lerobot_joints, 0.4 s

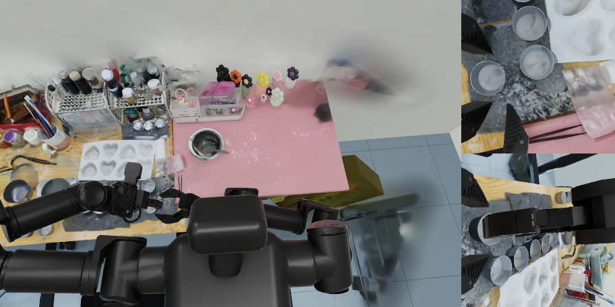R joints -20 -23 70 -120 -24 37 3, 239 236 35, 17 87 -46, 98 -19 0, 66. L joints 7 109 -19 -143 133 31 44, 244 281 42, 9 -2 -100, -19 -98 1, 66. Camera -24 -9 1160, 38 -2 -93, -6 -100 0
{"right_j1.pos": -20.2, "right_j2.pos": -23.2, "right_j3.pos": 70.2, "right_j4.pos": -120.4, "right_j5.pos": -24.0, "right_j6.pos": 37.5, "right_j7.pos": 2.6, "right_grip.pos": 62, "left_j1.pos": 6.7, "left_j2.pos": 109.3, "left_j3.pos": -18.7, "left_j4.pos": -142.9, "left_j5.pos": 132.8, "left_j6.pos": 30.8, "left_j7.pos": 44.0, "left_grip.pos": 61}

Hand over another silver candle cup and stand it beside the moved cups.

{"right_j1.pos": -20.9, "right_j2.pos": -20.5, "right_j3.pos": 71.0, "right_j4.pos": -116.7, "right_j5.pos": -23.3, "right_j6.pos": 36.6, "right_j7.pos": 3.0, "right_grip.pos": 62, "left_j1.pos": -3.4, "left_j2.pos": 117.6, "left_j3.pos": -19.3, "left_j4.pos": -145.7, "left_j5.pos": 141.6, "left_j6.pos": 33.3, "left_j7.pos": 40.9, "left_grip.pos": 62}
